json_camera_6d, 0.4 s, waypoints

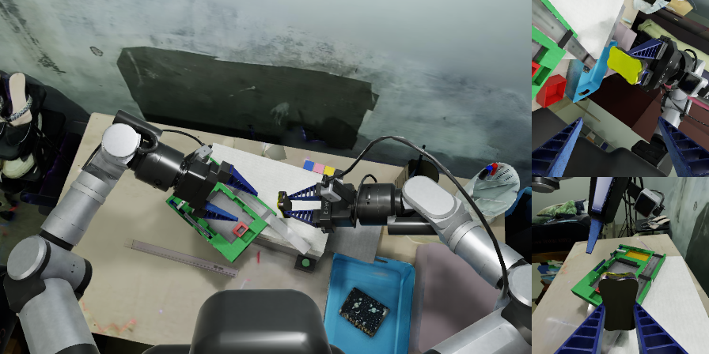R 51 63 1025, -95 1 32, 14 -88 46, 33. L -47 60 975, 88 40 27, 48 -62 -62, 91. Camera 1221, 2 -36 -93
{"right": {"position": [0.051, 0.063, 1.025], "rotation": [-0.284, -0.479, -0.831, 0.141, -0.878, 0.458], "gripper": 0.033}, "left": {"position": [-0.047, 0.060, 0.975], "rotation": [0.077, -0.674, 0.734, 0.476, -0.622, -0.621], "gripper": 0.091}}

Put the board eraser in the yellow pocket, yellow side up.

{"right": {"position": [0.042, 0.072, 1.014], "rotation": [-0.068, -0.579, -0.812, 0.173, -0.809, 0.562], "gripper": 0.000}, "left": {"position": [-0.028, 0.067, 0.973], "rotation": [0.084, -0.642, 0.762, 0.446, -0.660, -0.605], "gripper": 0.092}}
